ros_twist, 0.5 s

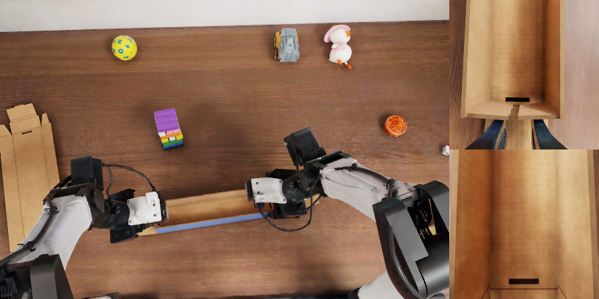R 243 -77 14, -6 50 -86, 99 12 0, 61. L 207 193 36, 6 -49 -87, -99 -13 0, 21. Camera 33 30 896, 37 -1 -93, -3 -100 0

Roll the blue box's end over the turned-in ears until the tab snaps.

right_twist: {linear: {x: 0.000, y: 0.000, z: 0.000}, angular: {x: 0.00, y: 0.00, z: 0.00}}
right_gripper: {position: 0.058}
left_twist: {linear: {x: -0.012, y: 0.095, z: 0.084}, angular: {x: -0.01, y: 0.15, z: 0.26}}
left_gripper: {position: 0.046}
